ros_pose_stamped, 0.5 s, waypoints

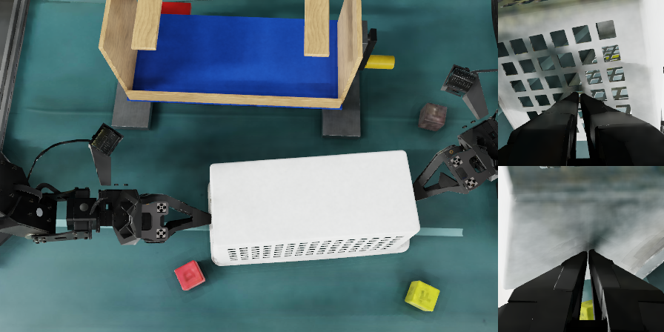R 16 -218 74, -43 78 -46, 34 -33 -88, 0. L -21 75 77, 9 -94 -34, -22 -35 91, 0. Camera -130 2 690, 29 2 -96, 2 -100 -1
right_pose: {position: {x: 0.0156, y: -0.2184, z: 0.0744}, orientation: {x: -0.809, y: -0.269, z: 0.096, w: 0.513}}
right_gripper: {position: 0.0000}
left_pose: {position: {x: -0.0208, y: 0.0755, z: 0.0773}, orientation: {x: 0.815, y: -0.067, z: 0.101, w: 0.567}}
left_gripper: {position: 0.0000}

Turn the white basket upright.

right_pose: {position: {x: 0.0136, y: -0.2013, z: 0.1250}, orientation: {x: -0.811, y: -0.220, z: 0.047, w: 0.540}}
left_pose: {position: {x: -0.0140, y: 0.0824, z: 0.1213}, orientation: {x: 0.786, y: -0.075, z: 0.102, w: 0.606}}
